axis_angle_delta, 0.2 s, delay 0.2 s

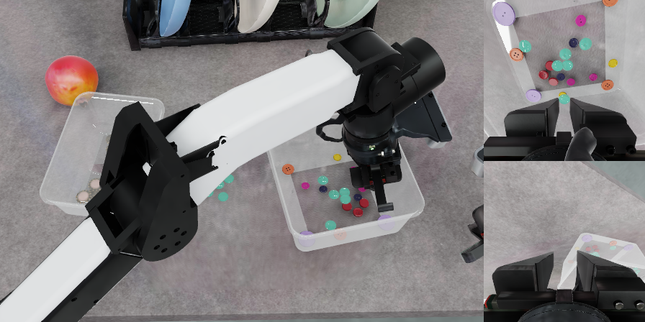R 186 -267 112, 41 22 -88, -49 87 -1, 28. L 285 -165 42, 1 -21 -98, 100 3 0, 13. Camera -116 -11 717, 54 3 -84, 0 -100 -3

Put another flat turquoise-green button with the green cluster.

right position: 0.0 0.0 0.0; rotation: -0.70 -0.66 0.28 0.1; gripper: 2.9
left position: 0.0 2.3 6.4; rotation: -0.87 -0.48 0.09 3.5; gripper: 0.0
